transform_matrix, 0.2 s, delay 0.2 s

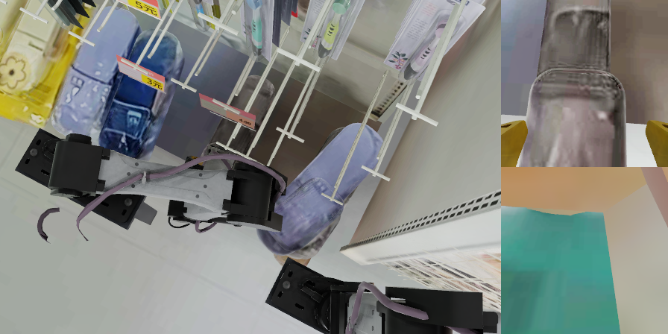R 267 -514 797, 83 -2 -56, -4 -100 -2, 94. L 160 81 129, 61 4 -79, 6 -100 0, 93. Camera -11 -84 1477, 16 8 -98, 46 -89 0
right matrix: 0.560 -0.043 0.827 0.267 -0.044 -0.999 -0.022 -0.514 0.827 -0.025 -0.561 0.797; gripper: 0.094
left matrix: 0.787 0.064 0.614 0.160 0.053 -0.998 0.037 0.081 0.615 0.004 -0.789 0.129; gripper: 0.093

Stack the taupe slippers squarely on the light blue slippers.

right matrix: 0.560 -0.043 0.827 0.267 -0.044 -0.999 -0.022 -0.514 0.827 -0.024 -0.561 0.797
left matrix: 0.770 0.087 0.632 0.164 0.058 -0.996 0.067 0.092 0.636 -0.015 -0.772 0.119; gripper: 0.094
